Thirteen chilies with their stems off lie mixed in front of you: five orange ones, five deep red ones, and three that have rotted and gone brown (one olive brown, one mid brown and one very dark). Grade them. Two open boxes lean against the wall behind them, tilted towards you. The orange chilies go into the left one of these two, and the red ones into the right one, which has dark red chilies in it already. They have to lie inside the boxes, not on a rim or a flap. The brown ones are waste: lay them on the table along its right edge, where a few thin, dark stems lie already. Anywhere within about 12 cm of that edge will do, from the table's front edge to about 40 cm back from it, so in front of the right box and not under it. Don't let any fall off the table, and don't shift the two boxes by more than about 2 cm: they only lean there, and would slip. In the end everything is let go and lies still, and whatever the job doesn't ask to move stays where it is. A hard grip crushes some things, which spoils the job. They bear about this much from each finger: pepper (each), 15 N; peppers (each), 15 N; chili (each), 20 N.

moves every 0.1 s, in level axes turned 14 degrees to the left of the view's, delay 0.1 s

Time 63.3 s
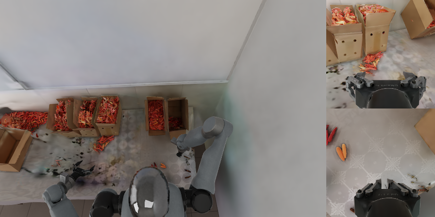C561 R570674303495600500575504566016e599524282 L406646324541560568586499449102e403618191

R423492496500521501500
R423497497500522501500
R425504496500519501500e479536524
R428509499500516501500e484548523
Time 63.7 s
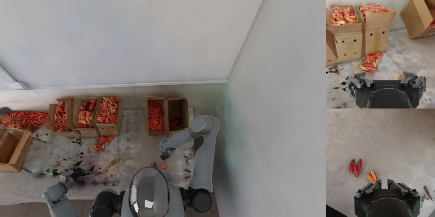C561 R540670300496600502593503538016e587527290 L406646324541560568586499449102e403618191

R445511496499511502500
R464509500500505501500
R485506501e505526504
R493503500e507515501
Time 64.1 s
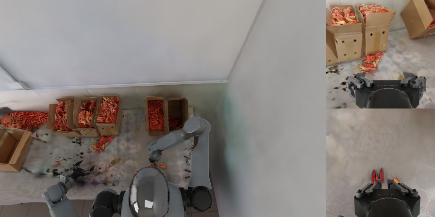C561 R521674299496600502597504525016e583541296 L406646324541560568586499449102e403618191

hold
hold
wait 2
R500510501
R501521501
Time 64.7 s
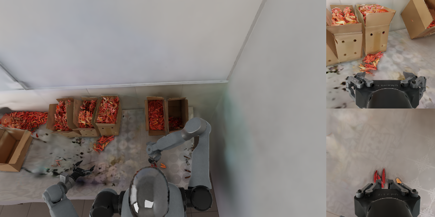C561 R520675300495600503597504525016e585547296 L406646324541560568586499449102e403618191

R501527499e511539500
R500528499e515545498
R498521497
R498512499
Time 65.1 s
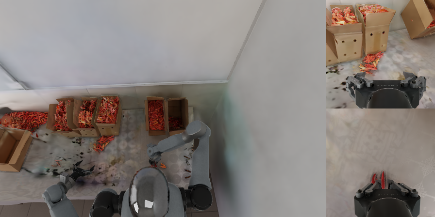C561 R521684300495600502597504525016e588557296 L406646324541560568586499449102e403618191

R499505501500500500492e507515497
R499502499500500500492e508512497
R499501498499501501495
hold
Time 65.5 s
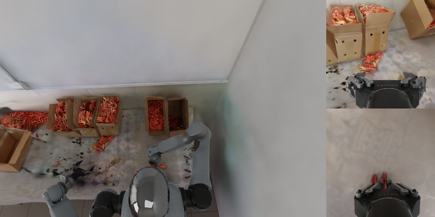C561 R520687300495600502597504524008e589562296 L406646324541560568586499449102e403618191

hold
hold
R500492502
R501485504
R510468509501496500500
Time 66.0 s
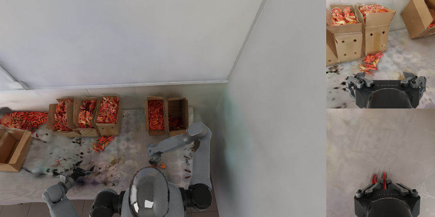C561 R520685300495600502597505524008e591561295 L406646324541560568586499449102e403618191

R519455510501492500500e529475486
R521458510502491500500e530477483
R517469506503491500500
R509484501501494500500
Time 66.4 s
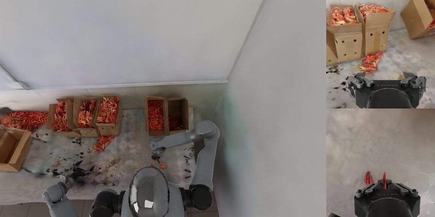C561 R528670304495600503594504534008e599552291 L406646324541560568586499449102e403618191

R502494500
hold
hold
hold
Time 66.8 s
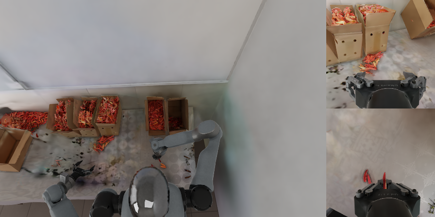C561 R529668304495600503593504538008e602549289 L406646324541560568586499449102e403618191

R509489502501495500500
R517479504503490499500
R533464511505480498500
R545453512506472498500e509419467
R553451520508470497500e483388462
